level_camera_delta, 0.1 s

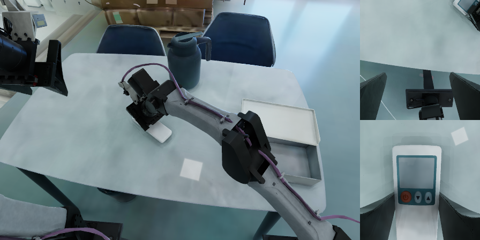R -142 594 413, -45 82 36, 66 4 75, 57. L -329 316 321, 4 88 48, 100 0 -7, 87. Camera 625, -3 82 58, 100 4 0

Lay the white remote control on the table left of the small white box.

R505514505501503496459 L500500500500500500500
